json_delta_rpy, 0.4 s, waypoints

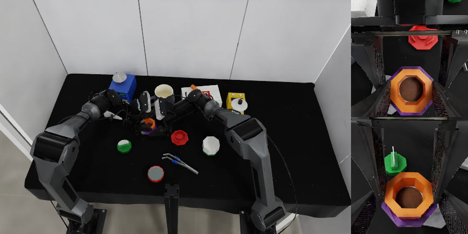R 335 92 92, -13 81 -57, 98 19 6, 74. L 333 101 108, 15 -55 -82, -98 -18 -6, 47. Camera -243 -19 961, 58 1 -81, 2 -100 0

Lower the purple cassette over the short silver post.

{"right": {"position": {"x": 0.9, "y": 5.2, "z": -0.6}, "rotation": {"roll": 0.1, "pitch": -0.5, "yaw": -0.7}}, "left": {"position": {"x": 0.4, "y": 0.1, "z": -0.6}, "rotation": {"roll": 0.1, "pitch": 0.2, "yaw": 0.0}, "grip": 0.40}}
